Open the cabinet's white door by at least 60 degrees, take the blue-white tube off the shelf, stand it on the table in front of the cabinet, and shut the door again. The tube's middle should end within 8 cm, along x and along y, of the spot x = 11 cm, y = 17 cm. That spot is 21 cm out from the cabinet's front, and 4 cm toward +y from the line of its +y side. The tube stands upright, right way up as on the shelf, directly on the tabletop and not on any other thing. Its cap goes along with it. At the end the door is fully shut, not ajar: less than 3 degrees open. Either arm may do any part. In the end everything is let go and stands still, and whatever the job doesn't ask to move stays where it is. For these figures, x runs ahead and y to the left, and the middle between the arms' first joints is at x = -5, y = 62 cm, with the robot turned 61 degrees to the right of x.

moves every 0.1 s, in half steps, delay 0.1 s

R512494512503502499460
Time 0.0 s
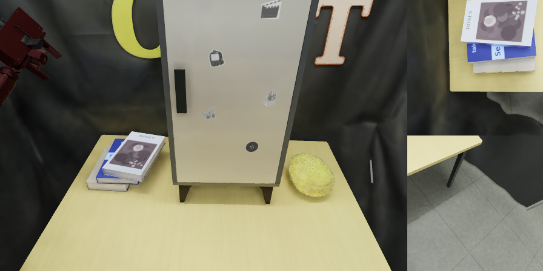C537 R456577264570563533565463434092e426590177 L376593468549583526488535407092e322591511

R519490521505504498460
R535484537509508495477
R548478548512510495491
R563474567512512493500
R574470581515514492500
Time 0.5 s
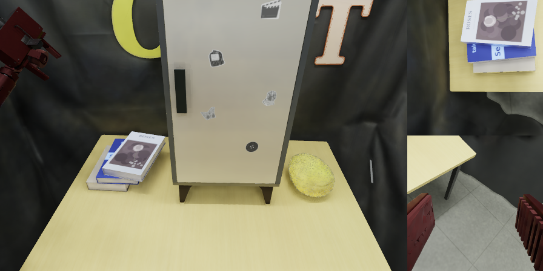C537 R466573274575557533558466426050e429586181 L376593468549583526488535407092e322591511

R578472595519512489500e514448538
R580474600520510487500e515450541
R575478606518506487500
R572482612519504485500
R563490616518500487500
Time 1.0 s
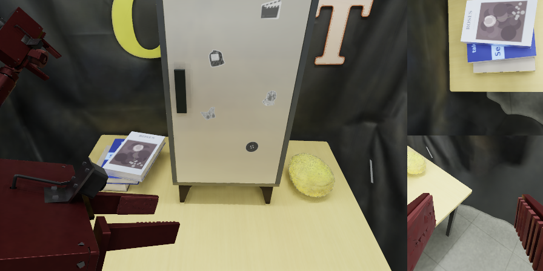C537 R488565303585540536547476415049e437573194 L376593468549583526488535407092e322591511

R556494621518496487500
R547502626516492486500
R539506629516490486500
R526512631517488488500e532474570
R517518631516484490500e532480571
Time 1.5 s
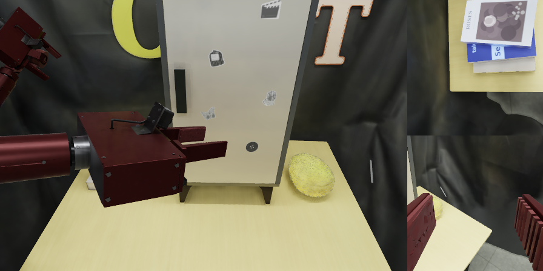C537 R500566337585521548551486415049e447567212 L376593468549583526488535407092e322591511

R504524631513480491500
R495530631513480491500
R481536629512478493500
R473542627512474495500
R460546621511472496500
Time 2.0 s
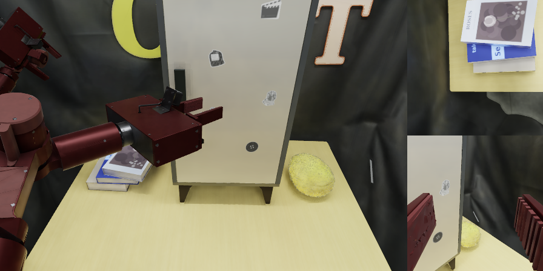C537 R498572368576509564565492424049e456566229 L376593468549583526488535407092e322591511

R453550617510472498500
R444552608509472500500
R440552600506474501500
R444546582506476501500
R449540566504480502500
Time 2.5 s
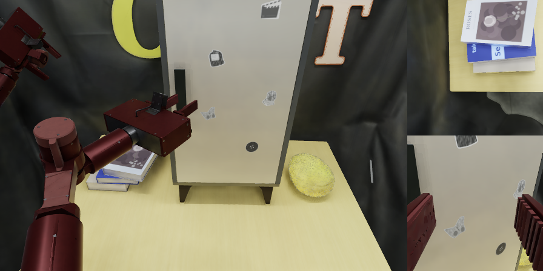C537 R484586397557502582582497443049e466575246 L376593468549583526488535407092e322591511

R460532549501484503500e510516534
R465524539502488501500
R479514525502492501500
R488510516
R494504508502498501500
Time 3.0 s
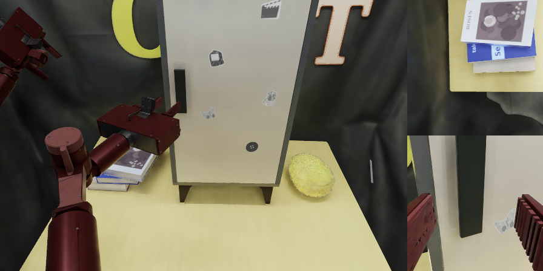C537 R474593408546501589589499454049e469580254 L376593468549583526488535407092e322591511

R498500504
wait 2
R503498499
R503498499
hold
R510496512
R515496523
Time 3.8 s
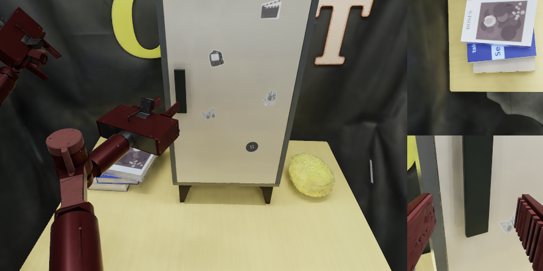C537 R475593410545500589589500455049e469581257 L376593468549583526488535407092e322591511

R522496537
R525496548
R523498547
R521498544
R514500534
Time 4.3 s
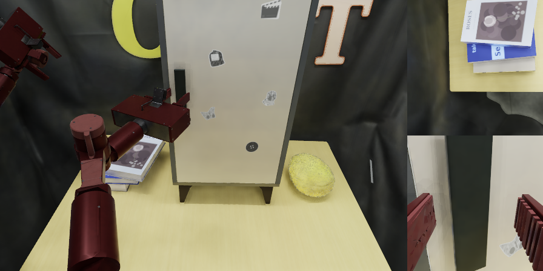C537 R480592420545500589589500455049e469582263 L376593468549583526488535407092e322591511

R511500523
R505500512
hold
hold
hold
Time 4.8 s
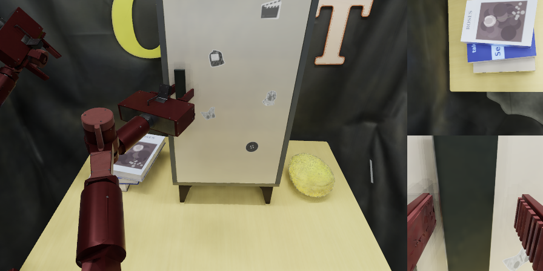C537 R482592424545500589589500455049e469583267 L376593468549583526488535407092e322591511

hold
R497502501498500499478
R494504504499500497478
R495502502500498500491
hold
R502500487
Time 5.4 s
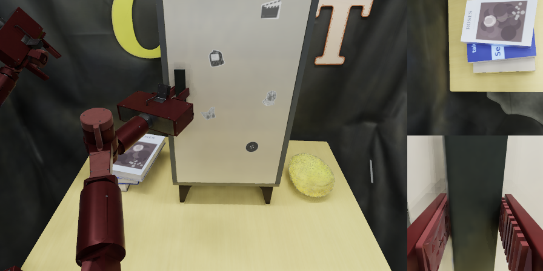C537 R482592424545500589589499455028e469583267 L376593468549583526488535407092e322591511

R502500474
R503500463
R506500456
R511500443
R513502433
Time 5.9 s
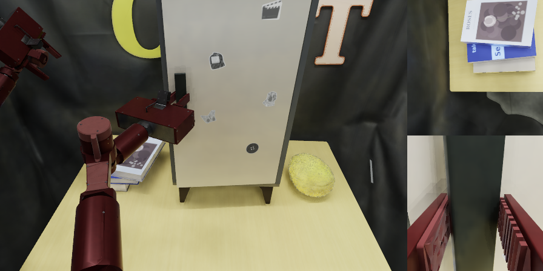C537 R482593414544501590590500456027e470582257 L376593468549583526488535407092e322591511

R521500426
R527498422
R532498422
R537500425
R543500427501498498500
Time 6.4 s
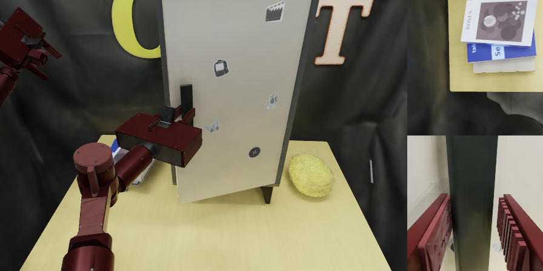C537 R488593395543501590590500457027e468583236 L376593468549583526488535407092e322591511

R547498427
R551498429500494500500
R553498433500490500500
R561498436500488500500
R561498441500484500500
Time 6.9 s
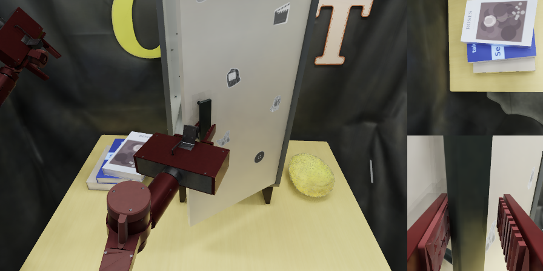C537 R501594378535501594594499465027e461582219 L376593468549583526488535407092e322591511

R563498444502480501500
R568498449500478500500
R569498451500478500500e481454515
R567498455500478500500
R568500462500478500500
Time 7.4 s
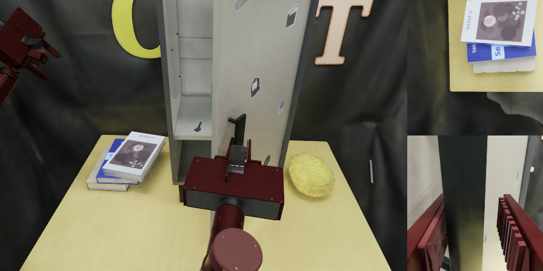C537 R518593364516500599599501484027e456574216 L376593468549583526488535407092e322591511

R571502466498476499500
R563504473498480499500
R555504478498484499500
R538504487500488500500
R525504495500492500500
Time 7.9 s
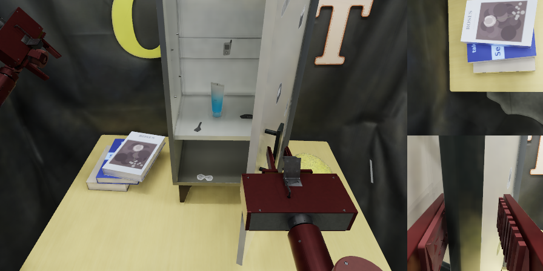C537 R534592357500500600600499500027e461575226 L376593468549583526488535407092e322591511

R513502497
R504502500
hold
hold
hold
R509500487500500500535
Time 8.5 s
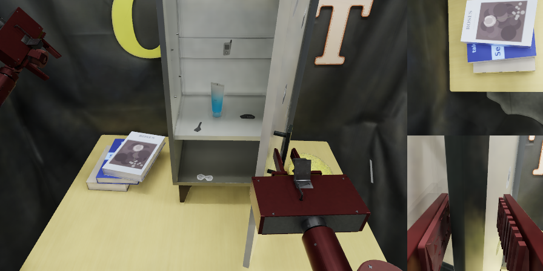C537 R535593357498500600600499502027e463577228 L376593468549583526488535407092e322591511

R517500470500500500535
R513500446500500500515
R505500427
R458508446497502501500
R409514473496502500500
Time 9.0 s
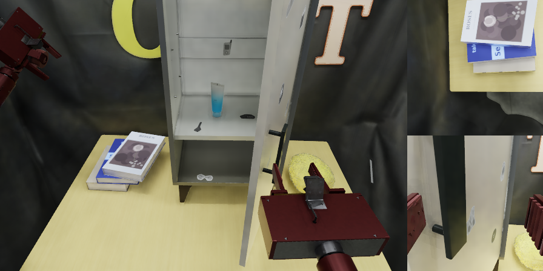C537 R535594346498501600600500502062e461577223 L376593468549583526488535407092e322591511

R379514491496500500500
R374514502496502500500
R378520525493502501500
R385524543493504501500
R417530577494504499500
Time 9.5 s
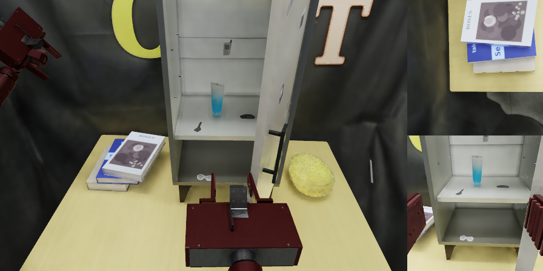C537 R505600348499507600600501501062e449572207 L376593468549583526488535407092e322591511

R448532604494506499500
R474536621493506501500
R486536627493506501500
R497538628493506501500
R498538626495504502500
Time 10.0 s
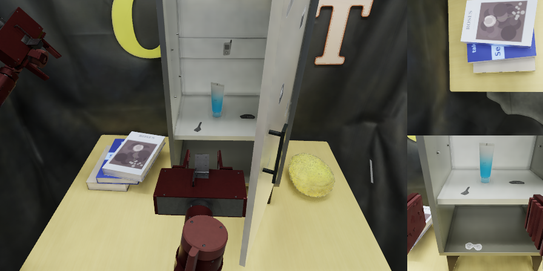C537 R496607376505512599600500495062e455569222 L376593468549583526488535407092e322591511

R506536623495504502500
R508536623493504501500
R514534621493506501500
R517532620496504500500
R517528605496502500500
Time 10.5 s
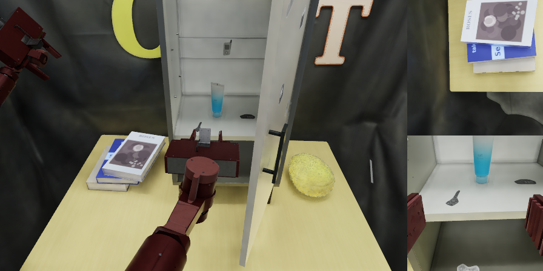C537 R500616411511518598599500489062e463570253 L376593468549583526488535407092e322591511

R516528590495502502500e492500606
R512520571
R507516557498502499500
R507512539
R505508525497502501500
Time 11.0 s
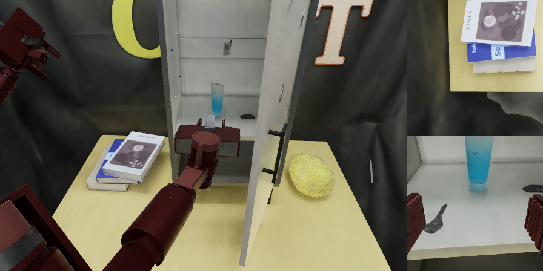C537 R503620427512520597599500488062e463572273 L376593468549583526488535407092e322591511

R502504514e492494521
R500502509
R500502504
hold
hold
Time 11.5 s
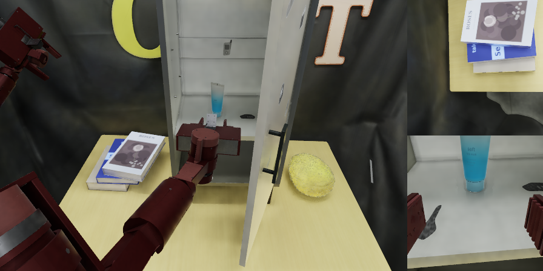C537 R504622430513521597599501487062e463573278 L376593468549583526488535407092e322591511

hold
R503502517503500499500
R504506533505500498500
R506512555507500499500
R507514571509500500500
R506518583512500499500
R507518589513500497500
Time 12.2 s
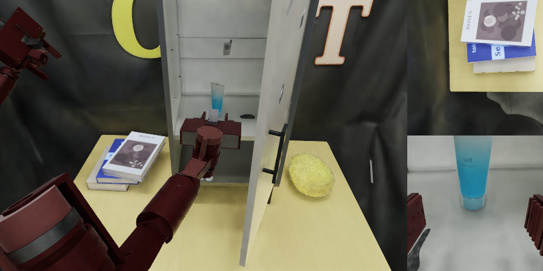C537 R506623445514513598599500486062e463583289 L376593468549583526488535407092e322591511

R505518585507498499500
R506514579504498500500
R504510564
R501508552
R502506537
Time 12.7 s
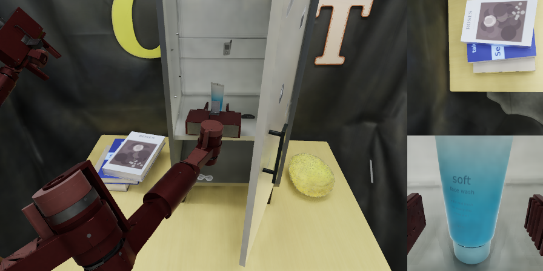C537 R509626463513509599599500487062e458595308 L376593468549583526488535407092e322591511

R499506529
R499504515
R497502505
hold
hold
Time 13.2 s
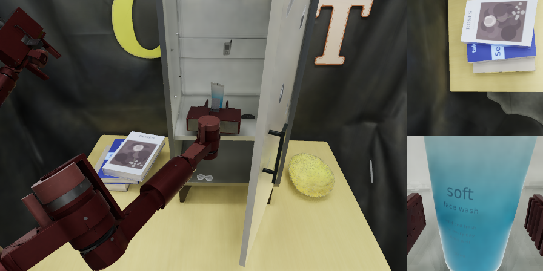C537 R508626467513509599599500487062e454598315 L376593468549583526488535407092e322591511

hold
R500500500500500500495
R500500500500500500495
R500500500500500500492
R500500500500500500492
R502500501500500500492
R500500500500500500492
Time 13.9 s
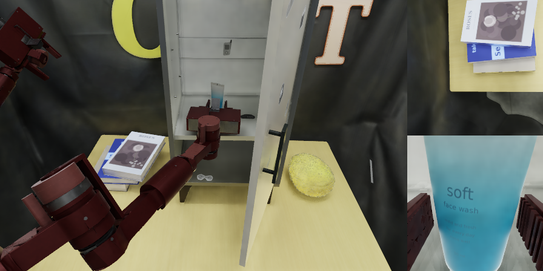C537 R509626467513509599599500487048e454598315 L376593468549583526488535407092e322591511

R500500500500500500492
R500500500500500500492
R500500500500500500492
R500500500500500500492
R500500500500500500492
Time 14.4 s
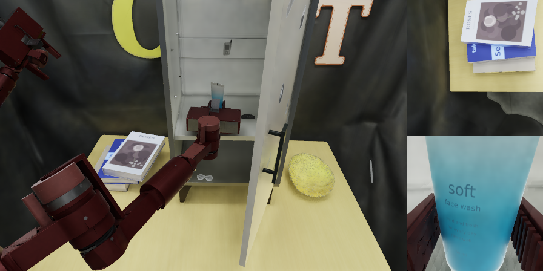C537 R508627467513509599599500487039e454598315 L376593468549583526488535407092e322591511

R500500500500500500495
R500500500500500500495
R499486497500500500506
R500470496
R496472471
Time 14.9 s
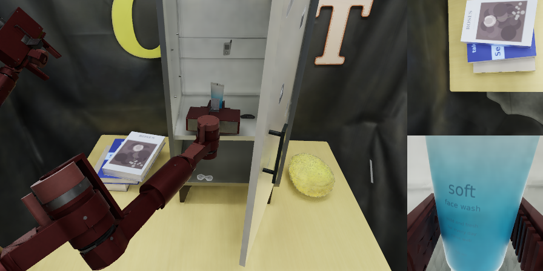C537 R508626467513509599599500487038e455597313 L376593468549583526488535407092e322591511

R494478445
R496486418
R492492403
R493494396
R492496395
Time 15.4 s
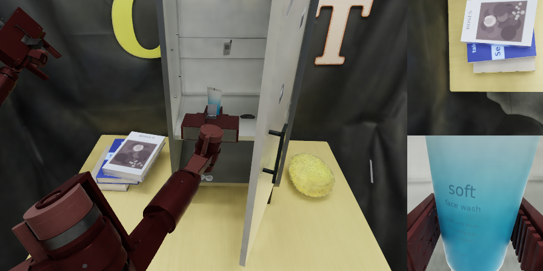C537 R504623447512510599599499488039e465589289 L376593468549583526488535407092e322591511

R492496403
R494496408
R494496426
R496498440
R498498459
